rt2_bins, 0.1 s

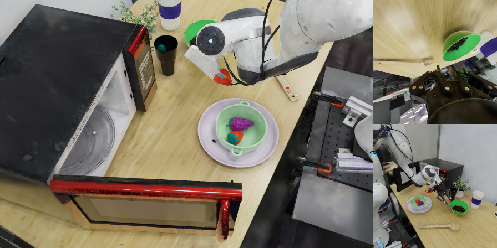R 512 -135 126, 4 -73 -68, 91 -26 33, 36. Camera 339 714 972, 19 -50 -84, -94 -35 0

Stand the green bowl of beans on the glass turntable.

0 128 127 126 128 128 128 150
